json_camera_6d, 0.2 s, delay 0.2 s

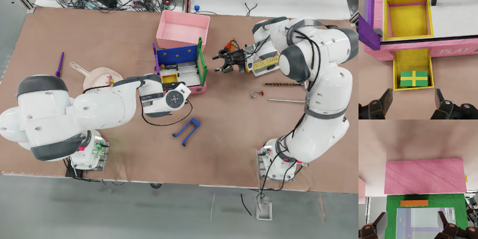R 205 -325 1129, -93 21 29, 11 94 -32, 76. L -26 -93 1083, -3 -4 100, 99 -10 2, 65. Camera 1090, 1 -32 -95
{"right": {"position": [0.205, -0.325, 1.129], "rotation": [0.341, 0.261, 0.903, 0.114, 0.942, -0.315], "gripper": 0.076}, "left": {"position": [-0.026, -0.093, 1.083], "rotation": [-0.097, -0.994, -0.046, 0.995, -0.098, 0.024], "gripper": 0.065}}

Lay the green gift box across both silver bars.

{"right": {"position": [0.205, -0.325, 1.132], "rotation": [0.344, 0.261, 0.902, 0.115, 0.941, -0.317], "gripper": 0.076}, "left": {"position": [-0.030, -0.094, 1.096], "rotation": [-0.091, -0.994, -0.060, 0.995, -0.093, 0.033], "gripper": 0.066}}
